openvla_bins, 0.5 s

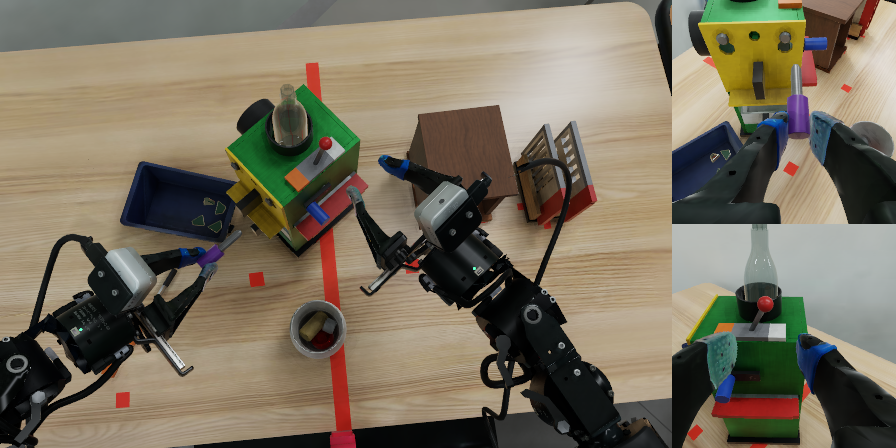R 33 -47 589, -68 -68 26, 73 -67 17, 38. L -137 39 611, 70 -49 52, 65 73 -19, 13. Camera 813, 0 -26 -96

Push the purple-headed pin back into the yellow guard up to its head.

128 128 128 128 128 128 102 123 108 135 116 115 124 0
